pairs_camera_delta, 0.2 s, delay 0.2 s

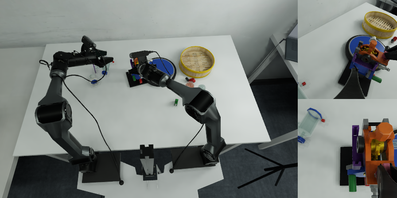R -47 -173 939, -21 -26 94, 96 -24 15, 7. L -205 -213 856, 73 -24 64, 63 62 -48, 54. Camera 924, -1 -46 -89

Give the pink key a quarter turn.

R: position x=+0 y=+0 z=+0 rotation rx=+0.1 ry=+0.2 rz=+0.0 grip=+10 | L: position x=+0 y=+0 z=+0 rotation rx=+0.0 ry=+0.0 rz=+0.1 grip=+1
